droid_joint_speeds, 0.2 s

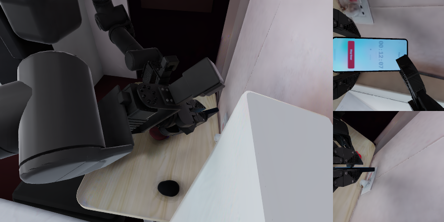R joints -2 -54 7 -118 -77 52 7, 442 -154 218, 44 69 -57, 54 -71 -45, 11. L joints -1 16 -44 -95 19 6 -5, 407 -124 123, 63 -74 -22, -72 -67 19, 75. Camera 427 -499 553, -15 70 -69, 98 22 0

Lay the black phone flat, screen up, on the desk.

[0.00, 0.00, 0.00, 0.00, 0.00, 0.00, 0.00, 1.00, 0.00, 0.01, 0.00, -0.02, 0.01, 0.02, 0.01, 0.69]
